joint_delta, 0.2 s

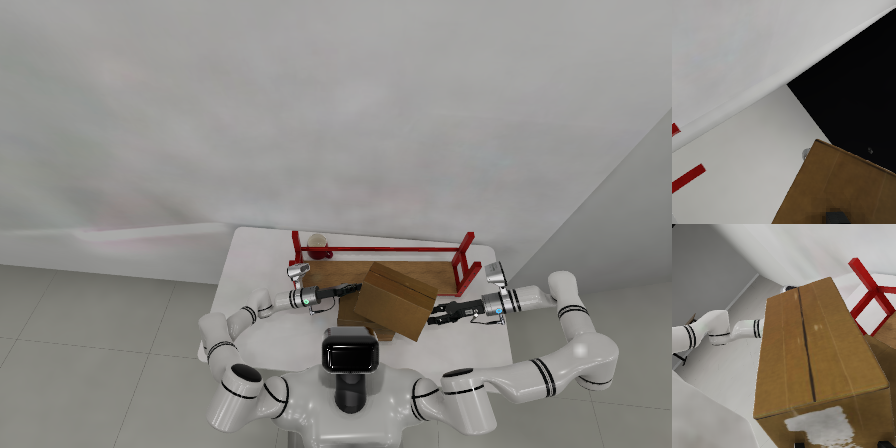R joints 19 37 -131 -70 -12 -93 113, 229 -236 356, -4 89 -46, 67 -32 -67, 62. L joints -37 -97 145 53 -9 76 -100, 316 -37 350, 6 -95 31, -56 22 79, 0. Camera -113 19 1331, 55 2 -83, 1 -100 -1

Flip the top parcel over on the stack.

R480526481511534491544500 L492515520541484459430500
